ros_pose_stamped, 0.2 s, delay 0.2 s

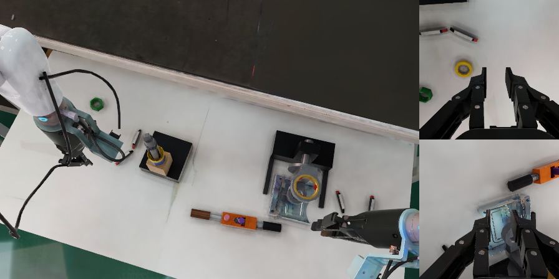R 362 -238 112, 0 41 -91, 20 89 40, 25. L 417 338 149, -3 4 -100, -98 18 4, 25. Camera 232 5 931, 34 7 -94, 20 -98 0
right_pose: {position: {x: 0.3619, y: -0.2375, z: 0.1119}, orientation: {x: -0.097, y: -0.973, z: -0.210, w: 0.019}}
right_gripper: {position: 0.0253}
left_pose: {position: {x: 0.4173, y: 0.3380, z: 0.1492}, orientation: {x: 0.638, y: -0.770, z: -0.026, w: 0.001}}
left_gripper: {position: 0.0248}

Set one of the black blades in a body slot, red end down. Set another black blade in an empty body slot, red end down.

right_pose: {position: {x: 0.3915, y: -0.2608, z: 0.0992}, orientation: {x: -0.020, y: -0.987, z: -0.158, w: -0.026}}
right_gripper: {position: 0.0242}
left_pose: {position: {x: 0.4186, y: 0.3472, z: 0.1233}, orientation: {x: 0.750, y: -0.662, z: -0.019, w: -0.008}}
left_gripper: {position: 0.0241}
